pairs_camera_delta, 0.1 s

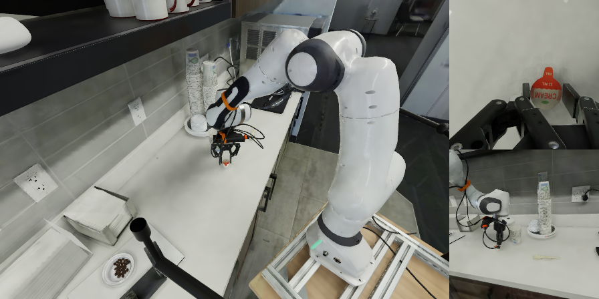R 6 56 1014, 2 89 46, -100 6 -6, 37. Camera 758, 0 -74 -67

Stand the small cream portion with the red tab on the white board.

position x=+0 y=+0 z=+0 grip=-2
